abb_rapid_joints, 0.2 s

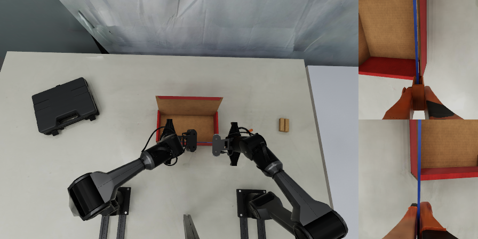R joints 25 76 -44 2 48 -64, 230 -173 132, 21 12 -97, 98 -3 21, 2. L joints -53 94 -67 19 67 28, 228 76 161, 21 19 -96, -98 2 -21, 10. Camera 60 22 971, 31 0 -95, 2 -100 0
T_ROB_R: MoveAbsJ [25.3,76.2,-43.9,2.3,48.0,-63.9], vmax, fine, tool0;
T_ROB_R: g_MoveTo 1.9;
T_ROB_L: MoveAbsJ [-52.6,93.7,-67.0,19.3,67.1,28.3], vmax, fine, tool0;
T_ROB_L: g_MoveTo 10.3;

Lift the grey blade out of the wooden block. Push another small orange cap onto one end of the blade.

T_ROB_R: MoveAbsJ [25.2,76.1,-43.9,2.3,48.0,-63.9], vmax, fine, tool0;
T_ROB_R: g_MoveTo 0.0;
T_ROB_L: MoveAbsJ [-51.7,92.9,-65.3,18.4,63.9,29.2], vmax, fine, tool0;
T_ROB_L: g_MoveTo 0.0;
